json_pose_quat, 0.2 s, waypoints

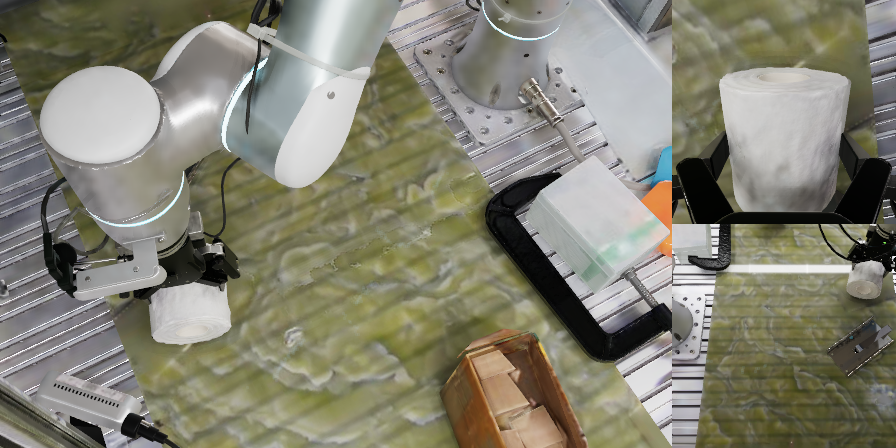R 625 153 77, 0 0 -100, 96 -28 0, 91. Camera 629 540 990, -23 -38 -90, -88 47 3
{"arm": {"position": [0.625, 0.153, 0.077], "rotation": [0.002, 0.800, 0.600, -0.001], "gripper": 0.091}}

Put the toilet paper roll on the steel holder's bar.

{"arm": {"position": [0.627, 0.153, 0.094], "rotation": [0.003, 0.800, 0.600, 0.000], "gripper": 0.077}}
